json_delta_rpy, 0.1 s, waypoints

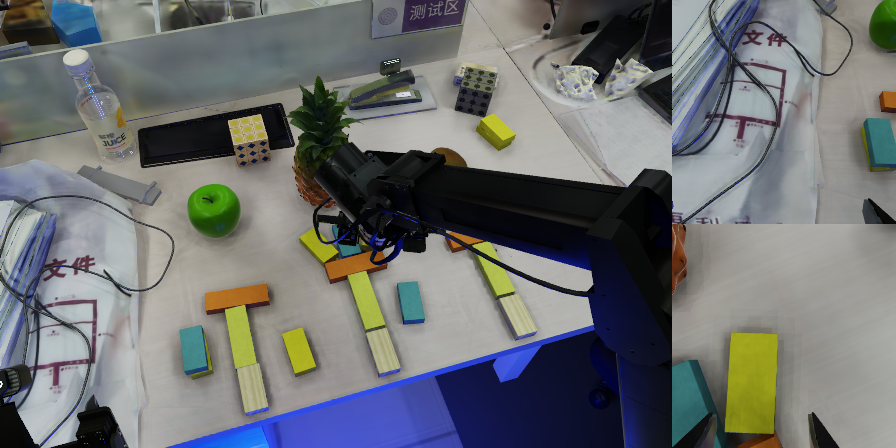R 434 -132 45, 45 -19 -87, -38 -92 0, 45. L 234 285 164, 82 1 -57, 1 -100 0, 87. Camera 3 52 720, 56 -15 -82, -27 -96 0

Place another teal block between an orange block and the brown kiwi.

{"right": {"position": {"x": -82.9, "y": -5.6, "z": 16.7}, "rotation": {"roll": -0.6, "pitch": 0.1, "yaw": 8.3}, "grip": 0.52}, "left": {"position": {"x": -0.3, "y": 0.3, "z": 0.5}, "rotation": {"roll": 0.2, "pitch": -0.4, "yaw": 0.4}, "grip": 1.00}}
